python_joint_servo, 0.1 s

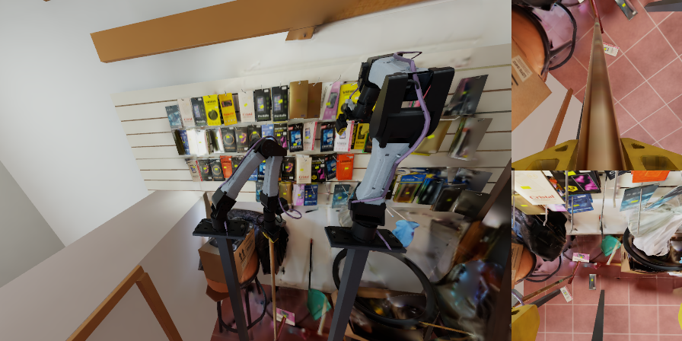R joints -12 77 99 -83 -7 -11, 277 -286 571, 49 2 -87, 2 -100 -1, 82. L joints -51 137 37 12 -1 -11, 151 71 63, 4 -1 -100, -64 -77 -2, 22. Camera -416 12 672, 91 18 -36, 16 -98 -7
right.servo_j([-0.203, 1.337, 1.724, -1.451, -0.120, -0.191])
right.gripper.move(0.082)
left.servo_j([-0.885, 2.397, 0.640, 0.215, -0.026, -0.193])
left.gripper.move(0.022)

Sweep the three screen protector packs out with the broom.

right.gripper.move(0.083)
left.servo_j([-0.884, 2.396, 0.640, 0.212, -0.018, -0.189])
left.gripper.move(0.000)
